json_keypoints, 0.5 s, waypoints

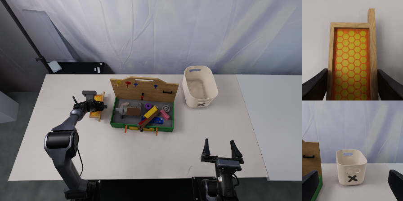R 167 -309 288, 100 -9 -1, -9 -100 3, 100. L 471 312 52, 49 -1 -87, -4 -100 0, 67. Camera -7 -1 988, 48 -3 -88, -2 -100 2
{"right": {"points": [47.1, -298.7, 288.5, 171.8, -249.5, 285.7, 161.5, -368.6, 289.9]}, "left": {"points": [412.1, 313.8, 156.6, 469.4, 268.8, 51.8, 472.5, 355.6, 52.2]}}

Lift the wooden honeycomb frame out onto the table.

{"right": {"points": [47.2, -298.9, 288.4, 171.8, -249.5, 285.5, 161.7, -368.6, 289.5]}, "left": {"points": [411.3, 316.5, 129.2, 469.6, 273.7, 24.9, 471.5, 356.1, 24.7]}}
